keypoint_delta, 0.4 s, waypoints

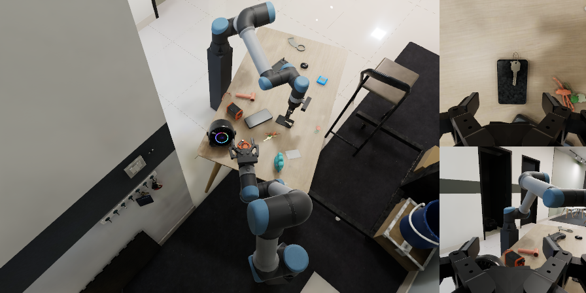R 108 1246 665, -9 1 100, 100 0 9, 85. L 424 1451 962, 0 100 1, -51 1 -86, 84. Camera 1562, 0 89 45, 100 1 0

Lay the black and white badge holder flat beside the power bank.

R500500500496500499505500500 L500492500498499493503500501
